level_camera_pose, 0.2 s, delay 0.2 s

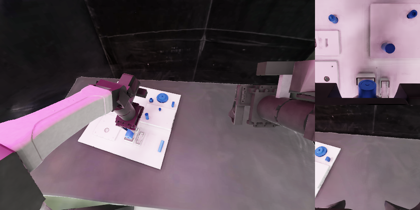R 249 352 202, 2 69 73, 100 0 -3, 74. L -130 507 229, 6 98 19, 95 0 -31, 29. Camera 566, -3 82 57, 100 3 0
R562588301502569573600500497074 L467627307506598519595500469029

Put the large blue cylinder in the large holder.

L467628307505598519595501470000
